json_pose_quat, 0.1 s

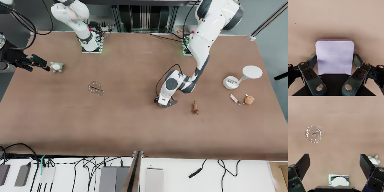R 544 -499 441, -4 4 -100, 2 -100 -4, 85. L 563 178 2, 0 -1 -100, 40 -92 1, 85. Camera 840 25 933, -32 0 -95, -2 100 1
{"right": {"position": [0.544, -0.499, 0.441], "rotation": [0.022, -1.000, -0.008, 0.018], "gripper": 0.085}, "left": {"position": [0.563, 0.178, 0.002], "rotation": [0.005, 0.979, 0.204, -0.002], "gripper": 0.085}}

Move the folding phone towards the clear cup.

{"left": {"position": [0.562, 0.180, 0.005], "rotation": [0.000, 0.979, 0.204, -0.002]}}
